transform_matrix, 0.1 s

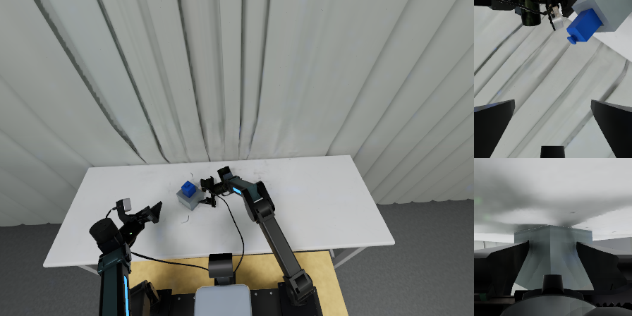R 461 124 25, -7 88 -47, -100 -7 2, 62. L 284 253 276, 87 -41 -26, 16 75 -65, 83. Camera -97 -37 1002, 64 -3 -77, -5 -100 0
right matrix: 0.014 -0.997 -0.070 0.461 -0.475 -0.068 0.878 0.124 -0.880 0.021 -0.474 0.025; gripper: 0.062
left matrix: -0.461 0.161 0.873 0.284 -0.523 0.745 -0.414 0.253 -0.717 -0.647 -0.260 0.276; gripper: 0.083

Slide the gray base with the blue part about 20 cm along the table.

right matrix: 0.020 -0.998 -0.067 0.463 -0.469 -0.068 0.881 0.102 -0.883 0.014 -0.469 0.043
left gripper: 0.084
